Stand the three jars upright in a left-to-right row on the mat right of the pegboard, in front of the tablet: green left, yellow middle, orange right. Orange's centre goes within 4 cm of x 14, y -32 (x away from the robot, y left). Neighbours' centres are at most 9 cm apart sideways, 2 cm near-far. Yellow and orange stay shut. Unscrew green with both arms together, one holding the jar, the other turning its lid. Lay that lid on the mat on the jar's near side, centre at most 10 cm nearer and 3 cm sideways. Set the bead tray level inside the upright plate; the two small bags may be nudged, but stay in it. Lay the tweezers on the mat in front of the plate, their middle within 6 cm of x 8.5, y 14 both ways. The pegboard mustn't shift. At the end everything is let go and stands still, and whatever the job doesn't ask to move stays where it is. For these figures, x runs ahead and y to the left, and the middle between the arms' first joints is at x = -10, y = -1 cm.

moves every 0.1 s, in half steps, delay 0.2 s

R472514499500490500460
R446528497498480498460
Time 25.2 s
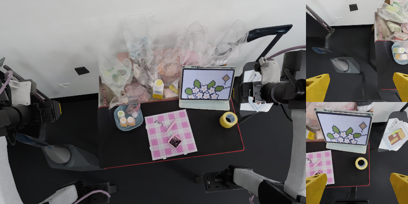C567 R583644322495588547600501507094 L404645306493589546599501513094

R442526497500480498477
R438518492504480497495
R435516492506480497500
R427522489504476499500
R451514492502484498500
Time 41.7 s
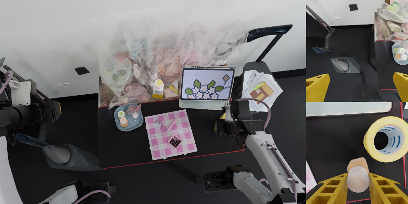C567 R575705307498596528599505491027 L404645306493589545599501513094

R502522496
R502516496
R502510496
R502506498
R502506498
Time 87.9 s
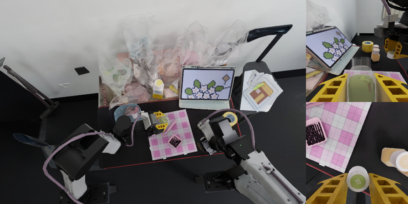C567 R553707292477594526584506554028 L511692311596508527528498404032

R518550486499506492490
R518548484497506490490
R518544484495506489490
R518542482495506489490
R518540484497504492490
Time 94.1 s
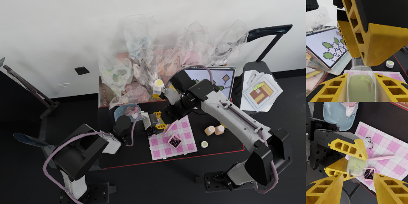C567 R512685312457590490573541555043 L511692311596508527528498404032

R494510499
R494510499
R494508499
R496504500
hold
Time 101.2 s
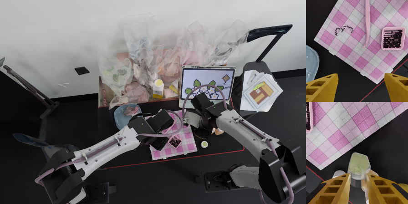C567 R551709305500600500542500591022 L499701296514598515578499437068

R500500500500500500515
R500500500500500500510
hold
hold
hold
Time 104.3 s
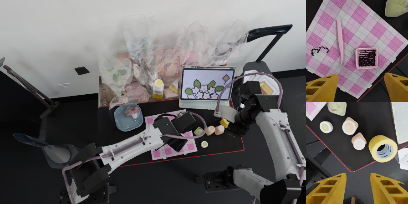C567 R579687303501600500545499589035 L518702295514598514576498435068

R503492508 L516522504
R501492508 L516520504
R501494508 L515516506
R501498506 L515512508
L515512508
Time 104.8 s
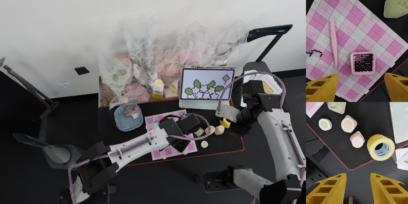C567 R580686304501600502543498590035 L521706294513598513577499436068

L515514506
L513510506
L509506507
L507502507
L507500509
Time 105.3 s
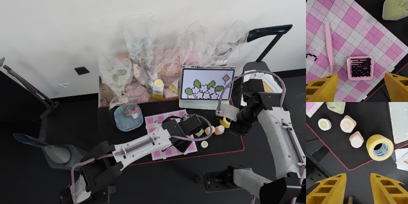C567 R580686305501600501542499591035 L523708294513598513577499436068

L505500509
L505500507
L501502504
L501502504
hold
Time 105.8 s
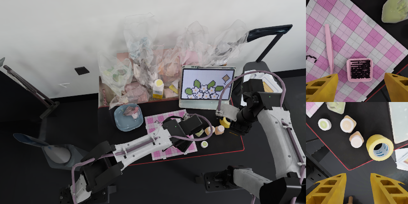C567 R580686305501600500542499591035 L524708295514598514577499437068

hold
hold
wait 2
L498514498498500500500
L498526498496498501500
L493530495496498503500
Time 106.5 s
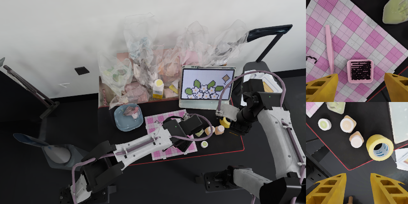C567 R580686305501600500542499591035 L524708295514598515577499437068

L489538493493498507500
L489536493495500507500
L487534492495500507500
L489532493495500507500
L489530493495500505500
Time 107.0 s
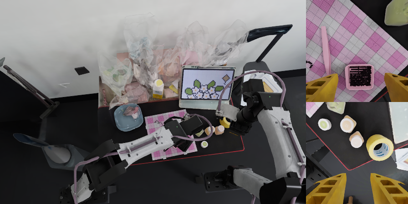C567 R580686305501600500542499591035 L525713296513598515578499437068

L489530493495500505500
L489530493495500505500
L485532490495500507500
L485528490495500507500
L485522490495500505500
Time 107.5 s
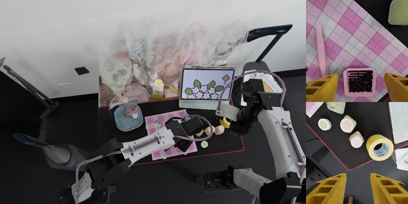C567 R580686305501600500542499591035 L525715296512598514578499437068

L487516490495500505500
L487516492495500505500
L487516492495500505500
L487514492496500503500
L487512492
L487510492
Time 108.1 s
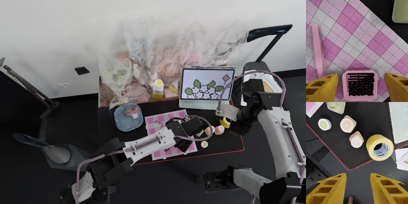C567 R580686305501600500542499591035 L525717296511598514578500437068

L493504493
L499500496
hold
hold
hold
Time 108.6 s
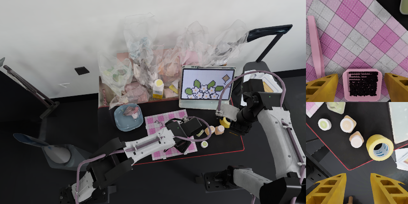C567 R580686305501600500542499591035 L523719295509599513578501437068

L502496500
L502496500
hold
L502496500
L500496500
L500496502
L500496502500500500472
L500496500500500500472
L502496500502500500485
L502496500502500500490
L500496502500500500490
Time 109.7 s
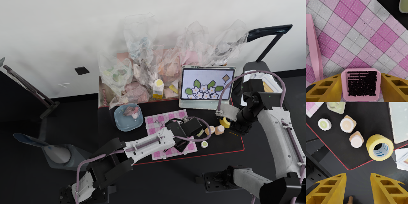C567 R580686305501600500542499591035 L523719295509599512578500437051

L500496502500500500490
L502494502
L502490502502500498490
L504486502
L504482502502500496490
L505474505503500494490
L507466505505500493490
L507456505505500491490
L507450505505500491490
L507442505507500489490
L506438503507500489490
L504450502505500491490
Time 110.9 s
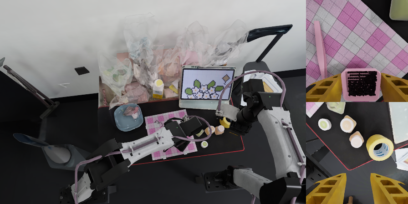C567 R580686305501600500542499591035 L524714295513598513578499437051

L501466504503500494490
L500484502
L500490500
L502490500
L502490500
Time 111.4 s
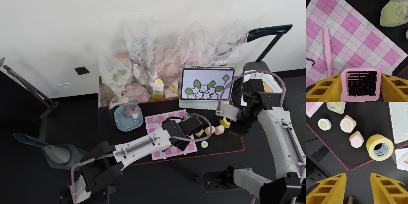C567 R580686305501600500542499591035 L525709295516597515578497437051

L502490500
L502490502
L502490502
L504492500
L504494500
L502496500
L502496502
hold
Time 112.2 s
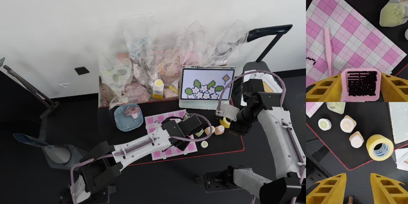C567 R580686305501600500542499591035 L525708295517597516578497437051

hold
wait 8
L472500511500498502490
L445498521500496502490
L435500524500494504490
L420510528497494506490
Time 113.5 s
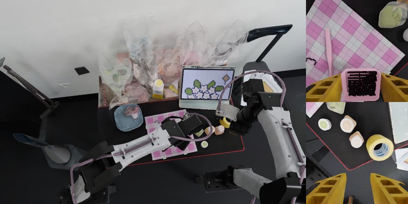C567 R580686305501600500542499591035 L524706296518597516578496437051

L416520526497494508490
L406524527495494509490
L431522518497496508490
L431522518497498506490
L425524519495498505490
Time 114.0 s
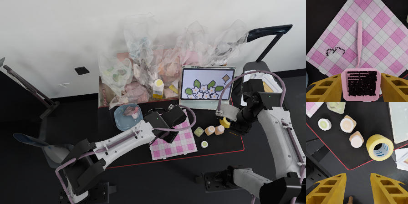C567 R580686305501600500542499591035 L508703304515597517582498443051

L408526523493496507490
L429524517495496507490
L432526516495498507490
L426528515495498507490
L409530521495496507490
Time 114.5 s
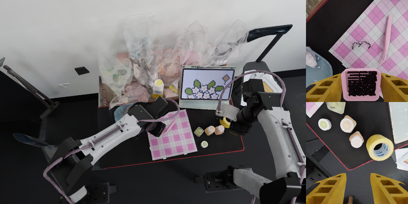C567 R580686305501600500542499591035 L497703308513598517584498446051

L430528515495498505490
L432528512495498505490
L432532512493500505490
L422532512493498507490
L432530512493498507490
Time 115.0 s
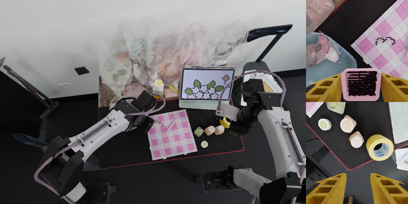C567 R580686305501600500542499591035 L482704314511598517587499450051

L445530505493500505490
L454530500493500505490
L456530497494500503490
L462528495494500503490
L468526496494500503490
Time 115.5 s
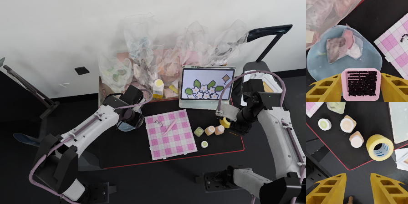C567 R580686305501600500542499591035 L473705318508598516588500453051

L472526495494500503490
L473526493494500503490
L471526492494500503490
L471528492494500503490
L477528489494500503490
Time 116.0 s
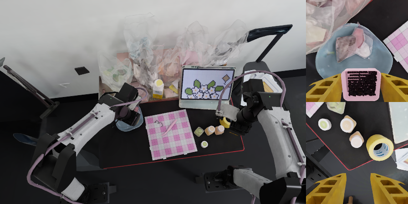C567 R580686305501600500542499591035 L469706320508598516588501453051

L483526488494500503490
L488524486494500501490
L488524486
L488524486
L488524486
L489520489
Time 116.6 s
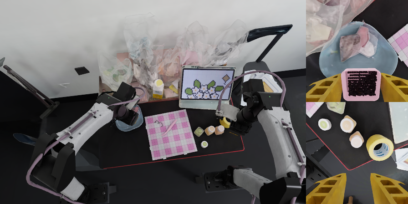C567 R580686305501600500542499591035 L467707320508598516589501454051

L495514495
L498508498
L498506498
L498506498
L498506500
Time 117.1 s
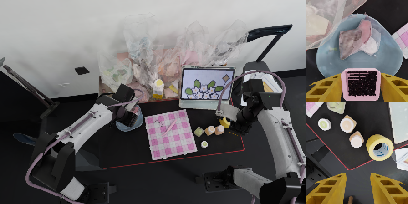C567 R580686305501600500542499591035 L466708319507599514589500454051

L500504500
L500504500
L500504500
L500504500
hold
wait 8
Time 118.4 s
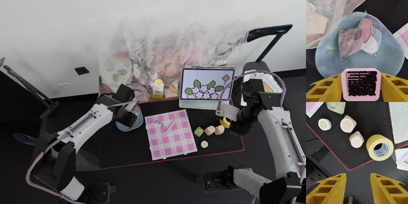C567 R580686305501600500542499591035 L465709319507599514589500454051

hold
L500510502502510500490
L500520504502518502490
L498528500500518502490
L495530495496514501490
L495528493496510501490
L497524494498506500490
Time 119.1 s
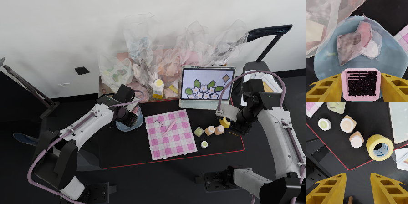C567 R580686305501600500542499591035 L466711320508599515586501448051

L497518494
L497518492
L499520494
L497518494
L497520494
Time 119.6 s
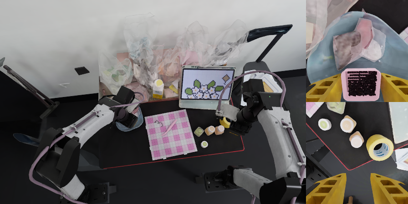C567 R580686305501600500542499591035 L466715320508599515584501446051

L497520494
L497518494
L497514492
L497508494
L497506494
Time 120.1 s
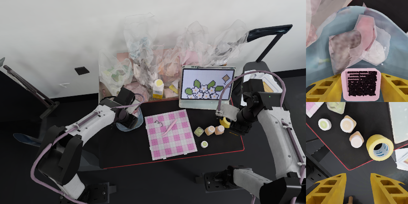C567 R580686305501600500542499591035 L466718320508599514584501446051

L497506494
L497506494
L498504498
hold
hold
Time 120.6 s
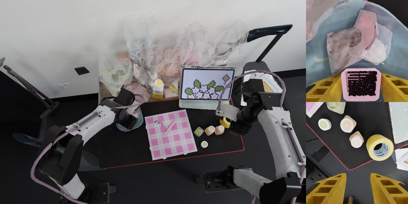C567 R580686305501600500542499591035 L465719319508599513584500446051

hold
L500500500500500502514
L500500500500500502505
hold
L500498500500500500495
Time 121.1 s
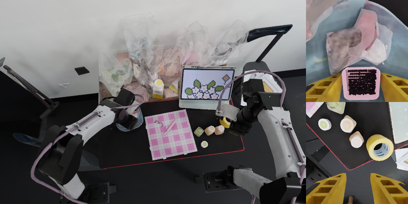C567 R580686305501600500542499591035 L465719319508599513584500446059

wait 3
L500494500
L502492502
L501486504504500499500
L503480506506500499500
L503472506508500497500
L505464509511500495500
L507448511513500494500
L506436513515500494500
L519426508513502496500
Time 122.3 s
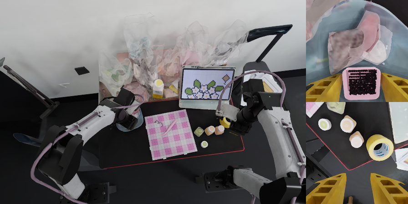C567 R580686305501600500542499591035 L465718320509599514584500446055

L532422506509504495500
L560428507509504495500
L586438507511504493500
L587452501509502495500
L585468496504500497500
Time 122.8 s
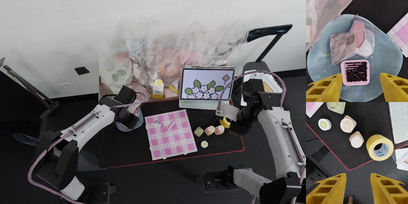C567 R580686305501600500542499591035 L470710318510599514582500443055

L583480494
L588484491502498500500
L563482496
L565480498502496500500
L573480497
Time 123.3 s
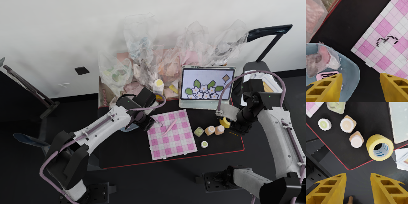C567 R580686305501600500542499591035 L488706315512598513579499438055

L587482497502498498500
L567484494
L565484494502498498500
L567484492
L573486495502498498500
